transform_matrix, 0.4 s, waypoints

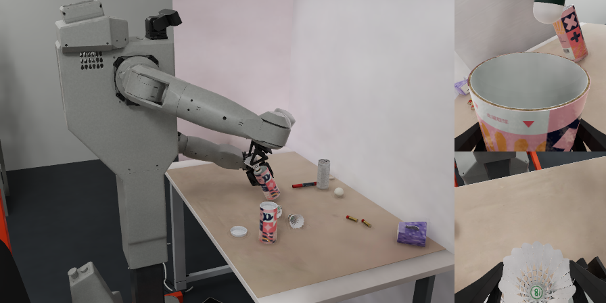R 470 -32 234, -50 30 -81, 31 94 15, 58. L 561 10 108, -7 -100 -4, -89 8 -45, 67. Camera -334 -1689 941, 36 87 -34, 92 -39 0
right matrix: -0.808 0.312 -0.500 0.470 0.176 0.937 0.300 -0.032 0.562 0.154 -0.812 0.234; gripper: 0.058
left matrix: -0.455 -0.888 -0.066 0.561 -0.004 0.076 -0.997 0.010 0.891 -0.453 -0.038 0.108; gripper: 0.067

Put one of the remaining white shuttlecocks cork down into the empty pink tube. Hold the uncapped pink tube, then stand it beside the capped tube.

right matrix: -0.775 0.367 -0.514 0.471 0.222 0.920 0.322 -0.021 0.591 0.135 -0.795 0.242; gripper: 0.055
left matrix: -0.480 -0.870 -0.113 0.563 0.019 0.119 -0.993 -0.007 0.877 -0.479 -0.040 0.111; gripper: 0.061
